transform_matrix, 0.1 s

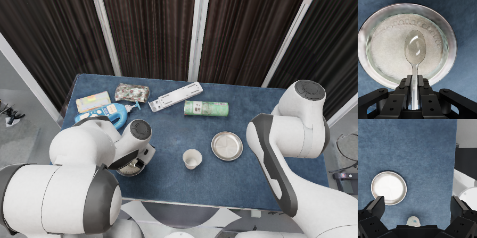R 329 -254 306, -1 1 -100, -100 2 1, 85. L 338 258 80, 6 31 -95, -91 41 8, 7. Camera -46 34 1172, 46 1 -89, 6 -100 2
right matrix: -0.025 -1.000 -0.014 0.329 -1.000 0.025 0.007 -0.254 -0.007 0.014 -1.000 0.306; gripper: 0.085
left matrix: -0.410 -0.910 0.060 0.338 -0.857 0.407 0.315 0.258 -0.311 0.078 -0.947 0.080; gripper: 0.007

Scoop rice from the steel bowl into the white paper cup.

left matrix: -0.384 -0.921 0.060 0.348 -0.867 0.383 0.319 0.259 -0.316 0.071 -0.946 0.076; gripper: 0.000
